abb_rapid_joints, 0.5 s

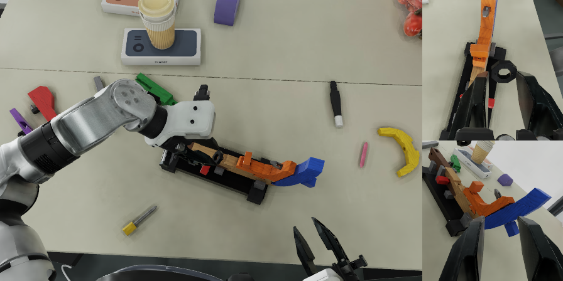R joints 4 -102 66 -35 0 -37 -60, 181 -145 142, 85 53 -8, 48 -69 55, 26. L joints -71 56 -49 -7 -47 39 -58, 275 8 156, -6 -75 -66, -100 5 3, 22. Camera 62 -18 683, 41 6 -91, 14 -99 0
T_ROB_R: MoveAbsJ [4.4,-102.2,65.8,-34.5,0.4,-36.9,-60.2], vmax, fine, tool0;
T_ROB_R: g_MoveTo 26.2;
T_ROB_L: MoveAbsJ [-70.8,55.8,-48.7,-7.1,-46.6,39.3,-58.2], vmax, fine, tool0;
T_ROB_L: g_MoveTo 22.3;

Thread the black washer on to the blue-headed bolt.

T_ROB_R: g_MoveTo 27.1;
T_ROB_L: MoveAbsJ [-69.1,39.5,-50.4,15.2,-40.6,20.0,-63.7], vmax, fine, tool0;
T_ROB_L: g_MoveTo 10.9;
